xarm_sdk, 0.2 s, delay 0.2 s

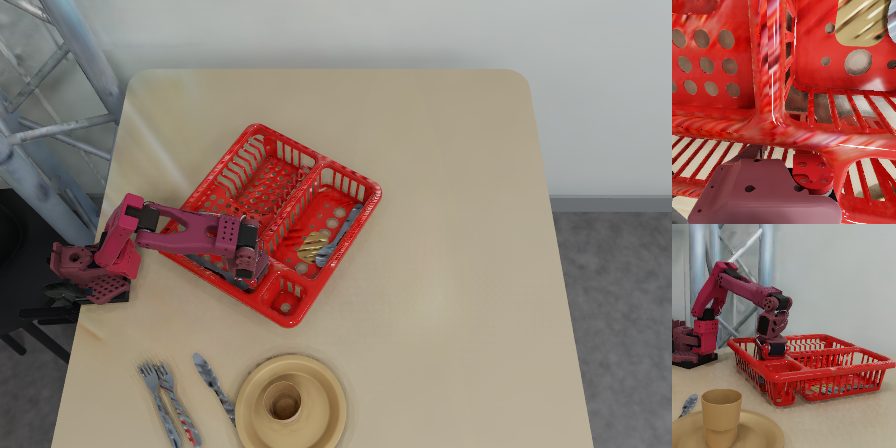R 221 -34 24, -18 1 -98, 82 -55 -15, 20. Camera 352 -380 912, 2 44 -90, 100 -6 -1
arm.set_servo_cartesian([220.6, -34.3, 24.1, -171.1, 5.1, 57.1])
arm.set_gripper_position(144)

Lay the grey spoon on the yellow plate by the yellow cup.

arm.set_servo_cartesian([205.4, -28.3, 32.4, -170.6, 6.0, 54.6])
arm.set_gripper_position(133)
